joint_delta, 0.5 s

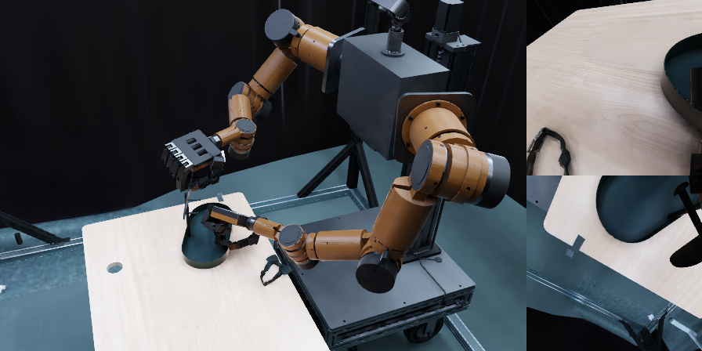R joints 131 -78 24 71 -58 -53 -91, 554 -149 163, 17 -2 -99, -97 18 -17, 0, tips -102 -86 135, -82 -91 132, -54 -92 105, -37 -90 42, -19 -109 35. L joints -105 -98 -72 57 -114 -20 -24, 478 22 15, 34 26 -90, 83 -53 16, 0, tips -101 88 133, -86 96 129, -43 76 98, -37 91 43, -18 109 35. Camera 787 1239 1165, -28 -77 -56, -94 34 0

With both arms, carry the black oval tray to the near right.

R500500506522511493479545t506510512i486475522m481458543r500500500l500500500 L497527534532518520439545t504489513i490520523m470558550r500500500l500500499
